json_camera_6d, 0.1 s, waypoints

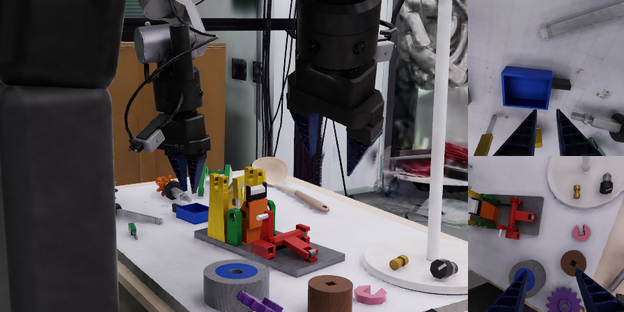R 124 3 862, 9 72 69, 76 40 -51, 55. L -87 61 1305, 5 97 25, -74 -13 66, 23. Camera 385, 0 -98 -21
{"right": {"position": [0.124, 0.003, 0.862], "rotation": [0.640, -0.574, 0.511, 0.763, 0.397, -0.510], "gripper": 0.055}, "left": {"position": [-0.087, 0.061, 1.305], "rotation": [-0.671, 0.217, -0.709, -0.740, -0.129, 0.660], "gripper": 0.023}}

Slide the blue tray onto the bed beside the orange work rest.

{"right": {"position": [0.125, 0.002, 0.863], "rotation": [0.641, -0.572, 0.512, 0.762, 0.398, -0.511], "gripper": 0.056}, "left": {"position": [-0.087, 0.069, 1.306], "rotation": [-0.670, 0.217, -0.710, -0.740, -0.130, 0.660], "gripper": 0.024}}
